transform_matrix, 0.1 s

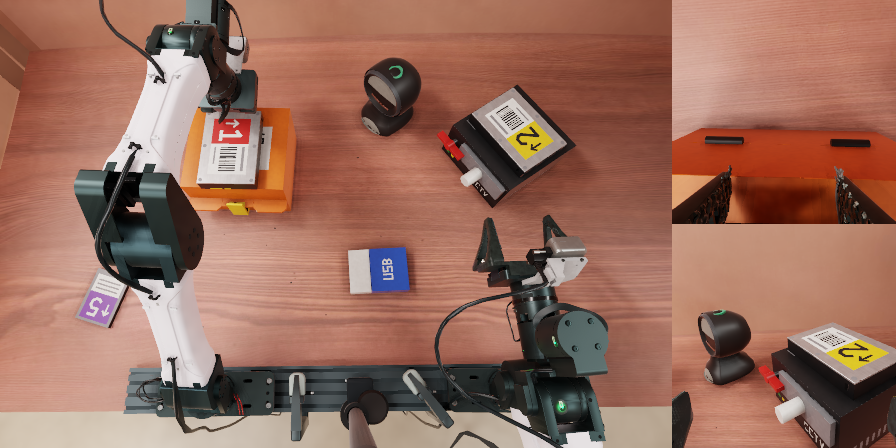R 241 -238 203, 100 4 -2, 3 -100 -8, 91. L 515 217 134, 32 -2 -95, -7 -100 -1, 52. Camera 58 28 787, 31 1 -95, -1 -100 -2
right matrix: 0.019 0.034 0.999 0.241 -0.075 -0.997 0.035 -0.238 0.997 -0.075 -0.016 0.203; gripper: 0.091
left matrix: 0.944 -0.075 0.322 0.515 -0.072 -0.997 -0.019 0.217 0.322 -0.006 -0.947 0.134; gripper: 0.052

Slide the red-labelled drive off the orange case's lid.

left matrix: 0.946 -0.059 0.319 0.485 -0.054 -0.998 -0.026 0.225 0.320 0.008 -0.947 0.140; gripper: 0.050
